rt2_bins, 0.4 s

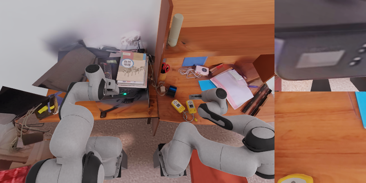R 397 -483 94, 38 9 -92, 3 -100 -9, 23. L 328 220 306, 0 0 -100, -1 -100 0, 78. Camera -131 -1 1153, 49 1 -87, -2 -100 -2

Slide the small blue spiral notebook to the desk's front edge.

0 169 50 143 114 144 124 139 128 128 128 128 128 128 1
